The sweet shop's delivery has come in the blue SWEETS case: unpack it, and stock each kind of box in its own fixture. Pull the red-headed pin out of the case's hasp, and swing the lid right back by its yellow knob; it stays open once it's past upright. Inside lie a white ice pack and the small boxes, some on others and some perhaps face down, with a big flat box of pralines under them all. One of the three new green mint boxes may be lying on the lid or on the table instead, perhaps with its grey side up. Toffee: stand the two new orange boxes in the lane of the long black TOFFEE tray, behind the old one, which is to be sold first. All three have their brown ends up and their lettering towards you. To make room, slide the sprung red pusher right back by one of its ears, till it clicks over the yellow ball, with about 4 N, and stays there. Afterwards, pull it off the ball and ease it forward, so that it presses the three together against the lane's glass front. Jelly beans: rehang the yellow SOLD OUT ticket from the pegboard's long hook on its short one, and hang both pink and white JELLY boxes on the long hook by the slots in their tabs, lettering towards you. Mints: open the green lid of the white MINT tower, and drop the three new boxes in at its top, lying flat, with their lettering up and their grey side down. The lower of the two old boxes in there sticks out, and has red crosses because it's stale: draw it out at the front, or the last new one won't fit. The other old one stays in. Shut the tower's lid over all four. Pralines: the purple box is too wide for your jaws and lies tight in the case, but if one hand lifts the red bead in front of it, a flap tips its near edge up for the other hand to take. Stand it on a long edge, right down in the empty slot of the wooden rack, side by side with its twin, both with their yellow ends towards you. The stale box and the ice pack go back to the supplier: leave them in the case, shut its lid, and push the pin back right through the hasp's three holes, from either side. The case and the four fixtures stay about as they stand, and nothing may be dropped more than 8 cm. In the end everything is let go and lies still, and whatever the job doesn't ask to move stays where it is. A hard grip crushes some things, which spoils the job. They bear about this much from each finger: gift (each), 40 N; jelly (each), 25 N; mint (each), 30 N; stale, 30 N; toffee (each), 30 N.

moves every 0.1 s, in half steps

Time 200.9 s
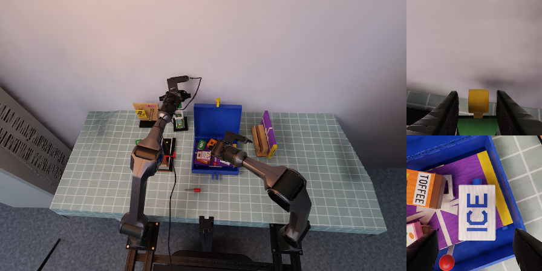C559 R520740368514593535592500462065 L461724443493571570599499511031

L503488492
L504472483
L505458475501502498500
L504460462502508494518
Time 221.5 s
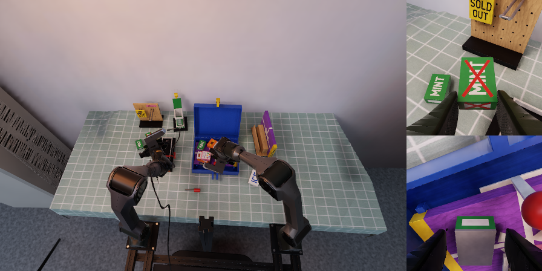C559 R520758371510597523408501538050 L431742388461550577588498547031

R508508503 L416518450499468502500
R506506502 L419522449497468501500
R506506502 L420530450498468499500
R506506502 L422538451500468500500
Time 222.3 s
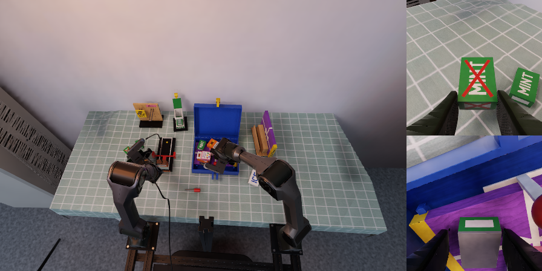C559 R521759371511597524408500539046 L408751375439550561569497572031

R498500499500500500492 L455556469497484501500
R500498500500500500492 L462560474499488502500
R500490500500500500492 L475556480499492502500
R500484500500500500492 L486548485
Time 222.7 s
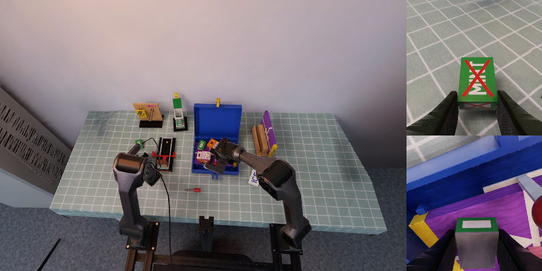C559 R521760371511597524408500539033 L402760372433550555562497578031

R500458500500500500492 L495532489
R497432501500500500495 L497522491
R497422501502500501495 L497514493
R497428501501500503495 L497510493
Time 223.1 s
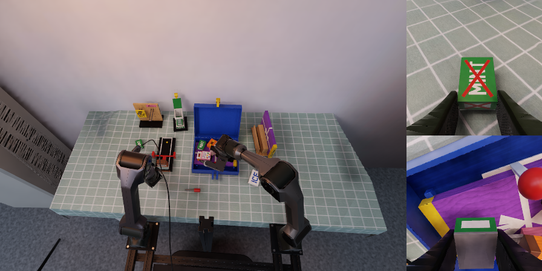C559 R522753371511596524408501540032 L401763371433550555562496579031

R497452498501500503506 L497508493496500502515
R497472498 L497508493496500502515
R498482499 L497508493496500502509
R497484501 L499506494
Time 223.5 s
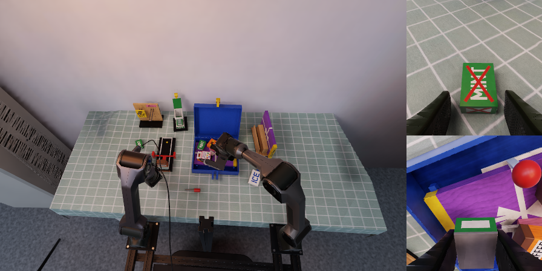C559 R522750371511596524408501540032 L401763371433550555562497579045

R497484501 L499504494
R497484501 L499504494
R497486501 L499502497
R497492501 L499502497
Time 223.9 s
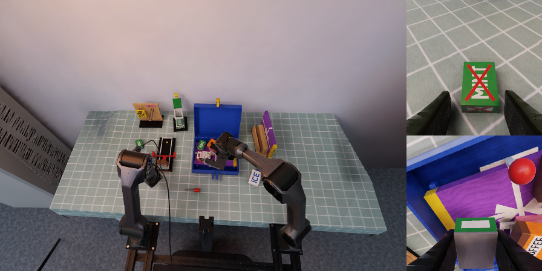C559 R521748371510596524408500540032 L401763371433550554562498579045

R498496499 L505496493
L510492490
L526476479
L540460469
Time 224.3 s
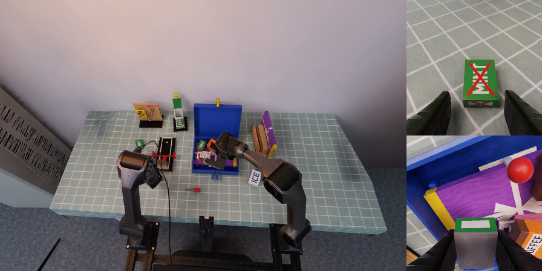C559 R521747371510596524408500540032 L402762370433550554562498579045

L542458471
L536468472
L524484480498502492495
L515494489496504488495
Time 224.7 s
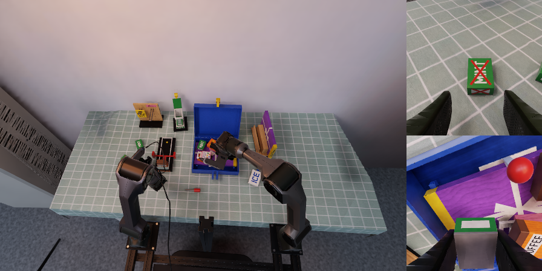C559 R521747371510596524408500540032 L408756365432550555562498579042

L512500493496506478492
L514500500496510471492
L518500502496516463492
L522498503497520459492
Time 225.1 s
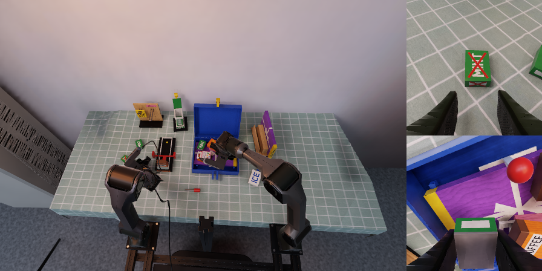C559 R521747371510596524408500540032 L408756364441558556564491577033

L527494506493524457493
L532490507492526458500
L534486511489530463500
L536482515487534467500
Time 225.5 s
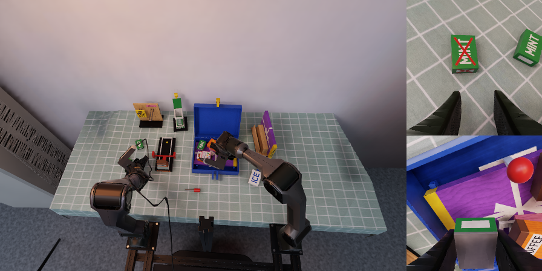C559 R521747371510596524408500540032 L412754365465573559569477569026

L537474520485540473500
L539468524483544479500
L538466526483546486500
L538464526481546492500
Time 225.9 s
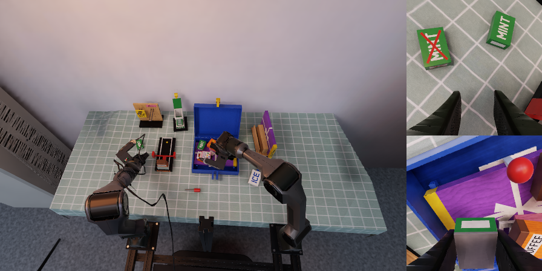C559 R521747371510596524408500540032 L417751368487581557579474555026

L536462525480546498500
L532462520477544501500
L530464516477542506500
L531468514477542509500
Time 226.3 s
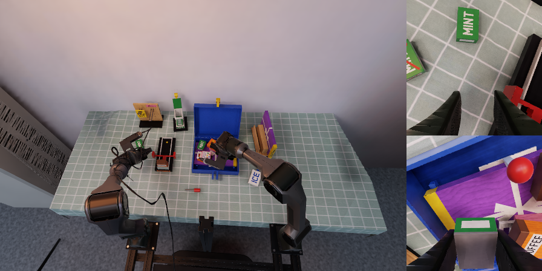C559 R521747371510596524408500540032 L422745372499587550591480537026

L533474513476542510500
L535476512475544512500
L539480507475542515500
L537484503478536514500
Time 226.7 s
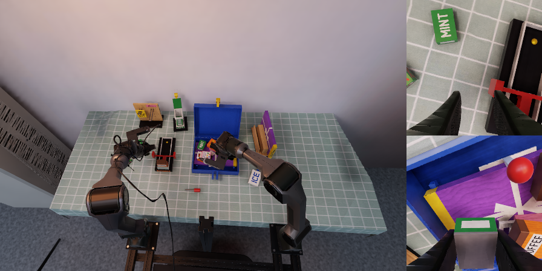C559 R521747371510596524408500540032 L427742375503592539598489518026

L530488499482530512500
L524490497484524509500
L524492497487520508500
L524494497487518508500
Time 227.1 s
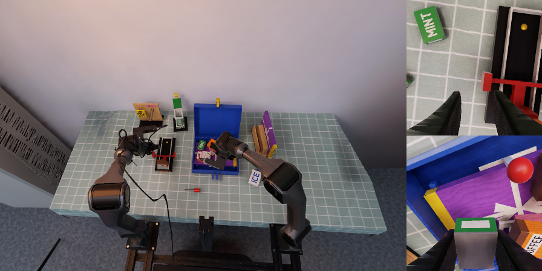C559 R521747371510596524408500540032 L430741375503595532600495508026

L519494496490516508500
L518494495491514506500
L518494495492514504500
L514494497493510503500
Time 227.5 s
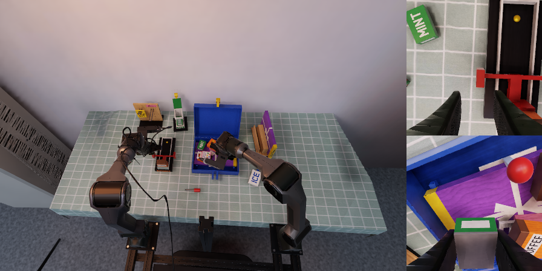C559 R521747371510596524408500540032 L432741374501596527600498500026

L508494498496506502500
L506494499
L506494499
L506494499
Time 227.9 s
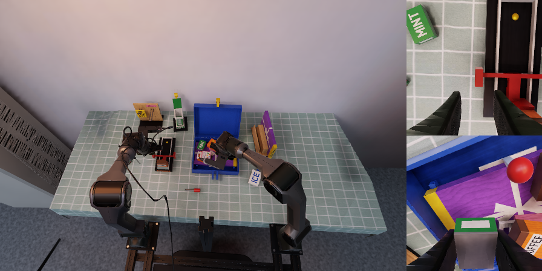C559 R521747371510596524408500540032 L433741374501596527600499499026

L506494499
L504496498
hold
hold
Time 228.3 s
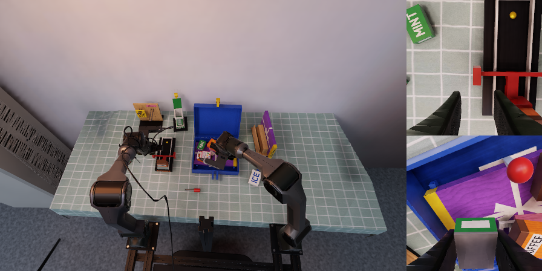C559 R521747371510596524408500540032 L433741374501597526600499498026

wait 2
L499506504
L500514507
L499532512
L500550517
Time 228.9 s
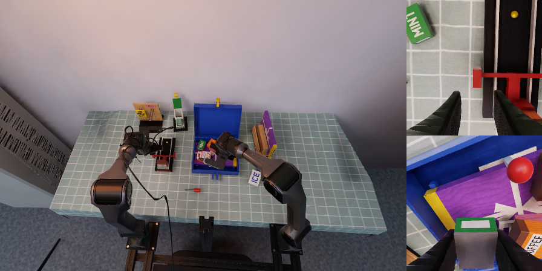C559 R521747371510596524408500540032 L433743375501597525600499498026

L499562519
L500568517
L501558513
L503548509
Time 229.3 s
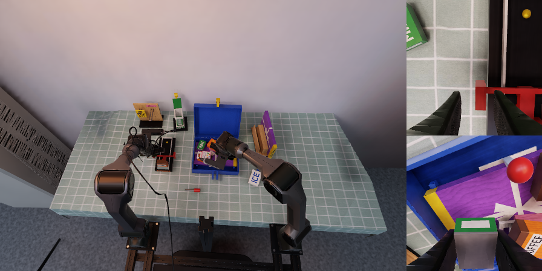C559 R521747371510596524408500540032 L433752377500597525600501497026

L503532507
L502522504
L502512501
L503508499
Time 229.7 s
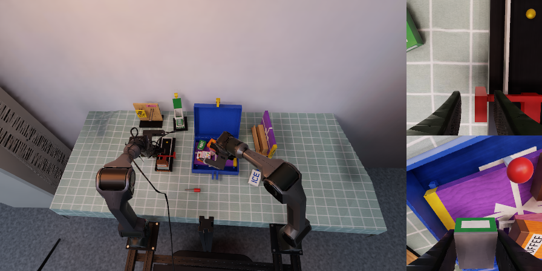C559 R521747371510596524408500540032 L433755378500597526600501497026

L503508499
L503508499
L503508499499500497495
L501506498499500497495
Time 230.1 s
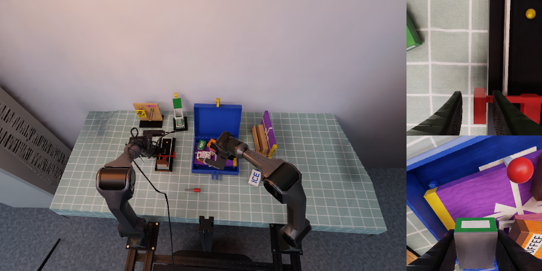C559 R521747371510596524408500540032 L433755378501597526600500497024

L501502498500500500492
L498500499500500500492
L497500501500500500492
L497500501500500500493
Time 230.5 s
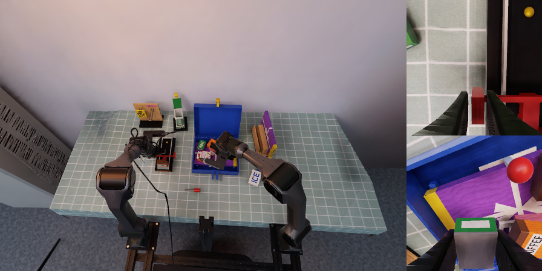C559 R521747371510596524408500540032 L433756378501597526600499496012

L498500499500498500494
L498500499500498500495
hold
hold
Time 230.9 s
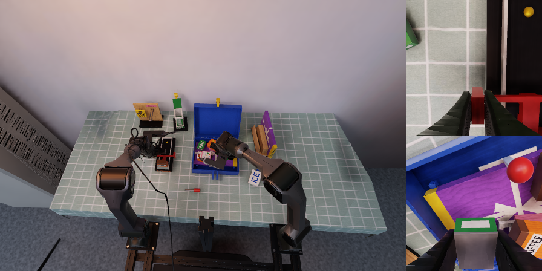C559 R521747371510596524408500540032 L434756378501597526600500496010

hold
L500500500500500500506
hold
L500500507
L499500512
L501498530
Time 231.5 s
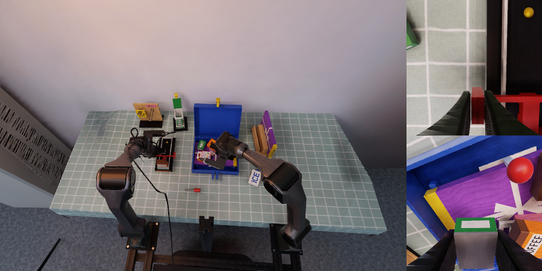C559 R521747371510596524408500540032 L434756378501597526600500496010

L503498546
L503498560
L502498567
L503498570
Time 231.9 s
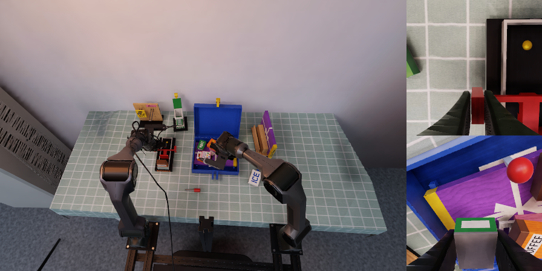C559 R521747371510596524408500540032 L434756386502597526600499496010

L504498566
L502498547
L502498540
L502498536
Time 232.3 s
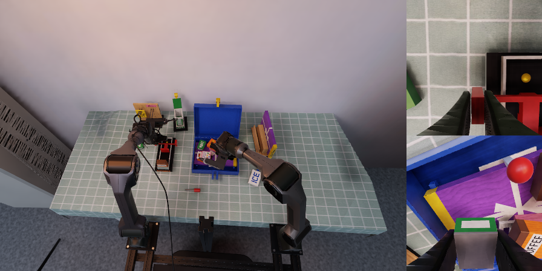C559 R521747371510596524408500540032 L434756395502597526600499496010

L502498533
L501498527
L501498523
L501498523
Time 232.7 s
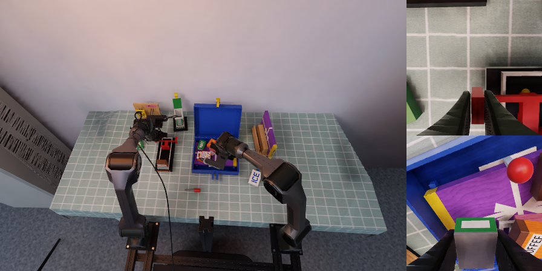C559 R521747371510596524408500540032 L434756399502597525600499496010

L501498523
L502498526
L501498520
L500498517
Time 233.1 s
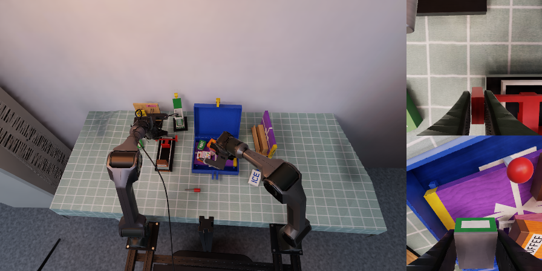C559 R521747371510596524408500540032 L435756401502597525600499496010

L500498514
L501498513
L500500510
L500500507
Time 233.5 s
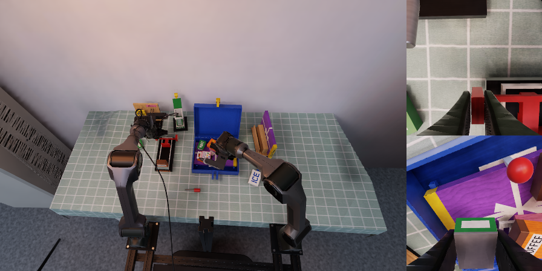C559 R521747371510596524408500540032 L435756402502597525600499496010

L500498507
L500500507
L501500506
hold
hold
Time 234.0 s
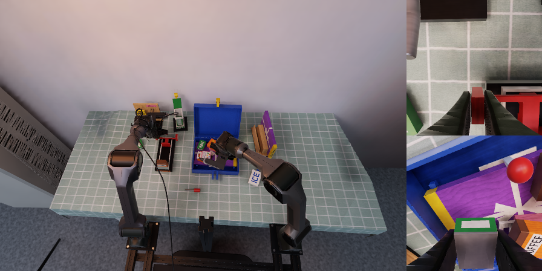C559 R521747371510596524408500540032 L435756403501597525600500496010

hold
hold
R499498502503500502500 L500500500500498500517
R498496503507502505500 L500500500500498500517
R491492506515506513500 L500498500502502501510
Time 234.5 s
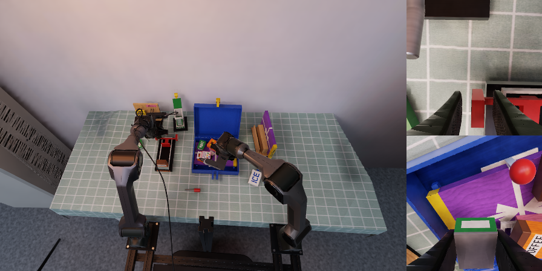C559 R522747371510596524408500540032 L435757403501597524600499499025

R485488511525508520500 L500496500
R479482517531510529500 L500488500
R476478520535512534500 L499480497
R475476522532512539500 L498456492
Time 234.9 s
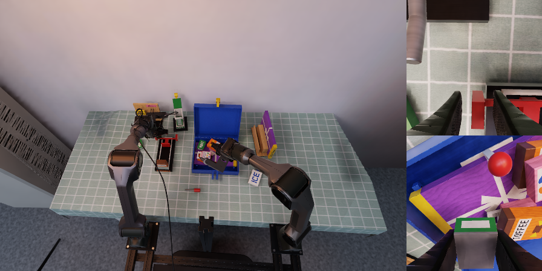C559 R519745372498592539413479544032 L435756403501597525600499498025

R475476522531512540500 L497434486
R474476521527512545500 L499430484
R476474520524512546500 L497436486
R478474521519512550500 L505458486497498498526
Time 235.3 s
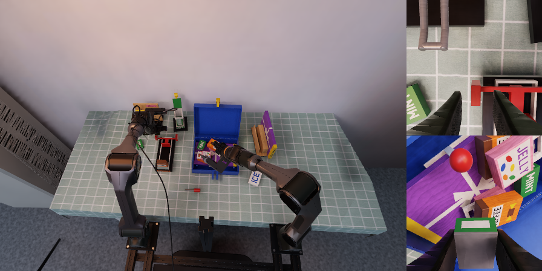C559 R516743373483585550422458545032 L435747402502596527600499497025

R476472520517510550500 L509476487496496492526
R476472520513510552500 L524482483491492482515
R475470519510510553500 L536482479486486474500
R475470519507508553500 L550476476483482464500
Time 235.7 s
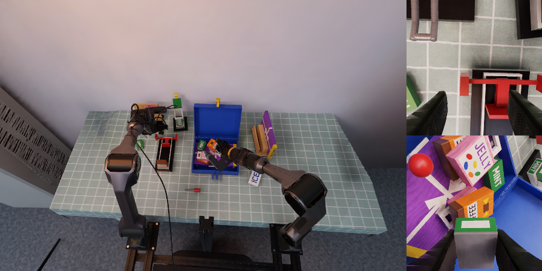C559 R513739376464573558440434546032 L439744401508597523600491501051

R476470517504508554500 L557474474482478459500
R476468517500506556500 L560476473482476456500
R475468515496502555500 L562476473482476456500
R475470512494500554500 L564474474482476456500
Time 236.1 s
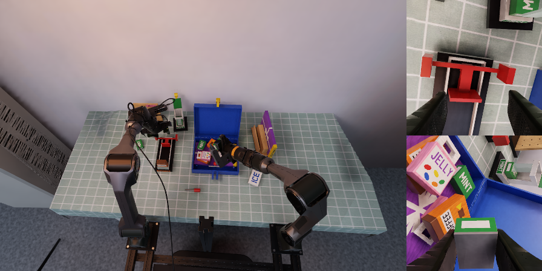C559 R510736378449562560461421548032 L446741398524596517595473514051

R476474510490498554500 L564472474482478456500
R477480509487496551500 L564470474481478453500
R477484509484496552500 L564470471481478453500
R478486507482492551500 L563470468480478455500
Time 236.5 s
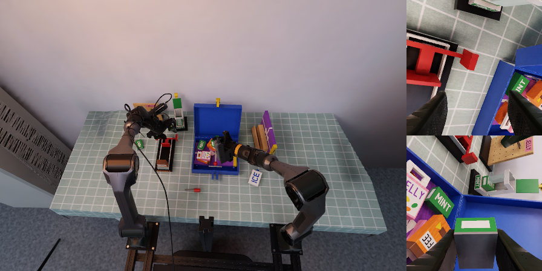C559 R507731380432547556486416553032 L457738395546588513583453531051

R479484505480492550500 L563470468480478455500
R481482506479490549500 L565470469480478455500
R478480507479488549500 L565468469481478453500
R480478508478486546500 L565468469481478453500
